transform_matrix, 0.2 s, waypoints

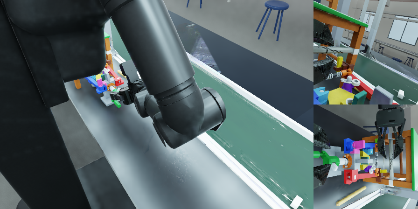R 124 135 106, -5 87 -49, 100 6 0, 32. L 109 379 151, 84 52 -18, 2 -35 -94, 27. Camera -169 -601 717, 42 62 -66, 83 -56 0
right matrix: -0.026 0.998 -0.049 0.124 0.487 0.055 0.872 0.135 0.873 -0.001 -0.488 0.106; gripper: 0.032
left matrix: 0.547 0.017 0.837 0.109 -0.782 -0.346 0.518 0.379 0.298 -0.938 -0.176 0.151; gripper: 0.027

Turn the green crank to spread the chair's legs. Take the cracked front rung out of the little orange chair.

right matrix: -0.021 0.999 -0.048 0.122 0.512 0.052 0.857 0.114 0.859 -0.007 -0.513 0.080
left matrix: 0.547 0.016 0.837 0.109 -0.783 -0.345 0.518 0.380 0.297 -0.939 -0.176 0.150
